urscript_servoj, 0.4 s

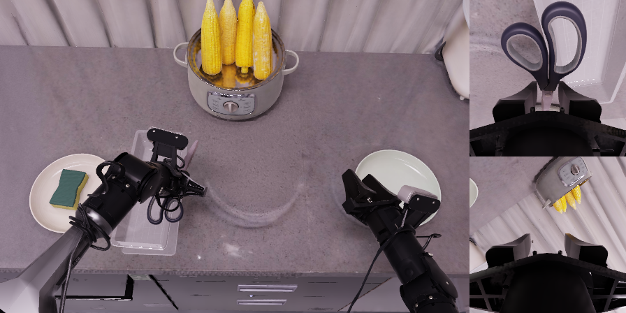R joints -4 61 -29 -55 -26 85, 337 -245 196, 94 27 -19, -12 81 57, 52. L joints -29 98 -82 5 55 -14, 371 111 115, 41 -13 -90, 30 95 -1, 29. Camera 16 -8 856, 49 -1 -87, 0 -100 1
servoj([-0.0714, 1.0623, -0.5088, -0.9612, -0.4525, 1.4749]) # right
rq_move(100) # right
servoj([-0.5070, 1.7113, -1.4374, 0.0829, 0.9651, -0.2463]) # left
rq_move(169) # left

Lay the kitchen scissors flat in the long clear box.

rq_move(99) # right
servoj([-0.4347, 1.6830, -1.3412, 0.1472, 0.9099, -0.3488]) # left
rq_move(255) # left
